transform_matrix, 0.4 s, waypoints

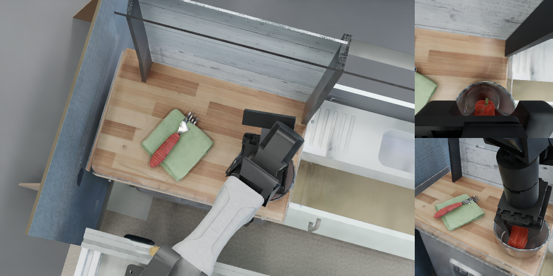R 256 -108 32, 37 -7 -93, 8 -99 10, 35. Camera 58 -47 1422, 17 4 -98, 26 -97 0
matrix: 0.927 0.078 0.366 0.256 0.109 -0.992 -0.066 -0.108 0.358 0.101 -0.928 0.032; gripper: 0.035

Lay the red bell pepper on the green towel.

matrix: 0.894 -0.177 0.412 0.277 -0.102 -0.975 -0.199 -0.040 0.436 0.136 -0.889 0.093; gripper: 0.000
